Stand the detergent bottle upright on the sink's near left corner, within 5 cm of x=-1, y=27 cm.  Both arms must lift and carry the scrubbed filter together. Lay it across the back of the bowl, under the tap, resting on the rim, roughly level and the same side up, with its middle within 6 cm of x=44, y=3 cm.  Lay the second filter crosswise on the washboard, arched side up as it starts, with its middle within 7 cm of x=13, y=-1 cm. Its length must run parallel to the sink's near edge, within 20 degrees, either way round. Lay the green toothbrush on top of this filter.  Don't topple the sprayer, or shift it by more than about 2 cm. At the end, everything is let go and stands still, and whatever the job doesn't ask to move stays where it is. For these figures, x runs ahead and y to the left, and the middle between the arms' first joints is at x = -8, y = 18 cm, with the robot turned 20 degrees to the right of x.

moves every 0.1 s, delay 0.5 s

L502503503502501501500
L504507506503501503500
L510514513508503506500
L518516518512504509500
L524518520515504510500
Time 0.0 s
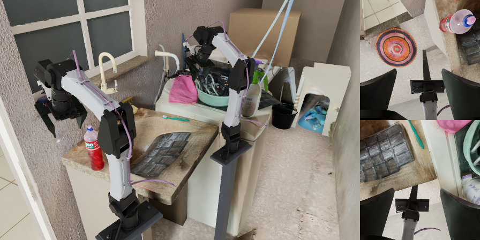C531 R518630566465588533570500572087 L395631438466589532571502571087

L526521522516504510500
L522519518513503507500
L521521517512503506500
L517520519513502507500
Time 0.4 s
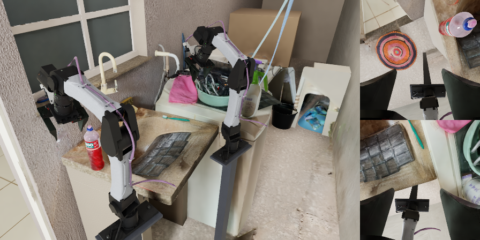C531 R518630566465588533570500572087 L395636441463586535572502569087

L518519517512502507500
L512511508508500504500
L509508506507499503500
L506507508507499504500
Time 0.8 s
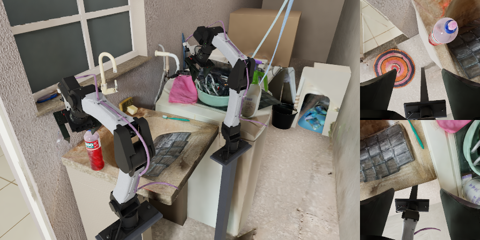C531 R518630566465588533570500572087 L401644449456574551577501564087

L508508508507500504500
L507506506506499504500
L505504505506499504500
L503501504505499503500
